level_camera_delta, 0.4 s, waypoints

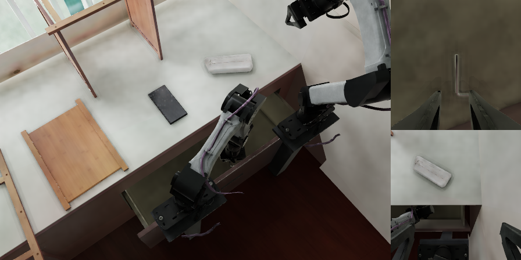R 297 694 693, -25 89 38, 81 -2 58, 90. L 148 1328 503, 0 100 1, 100 0 8, 29. Camera 1013, 0 90 43, 100 0 0

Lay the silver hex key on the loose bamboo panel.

R500500500 L501529503500500500499
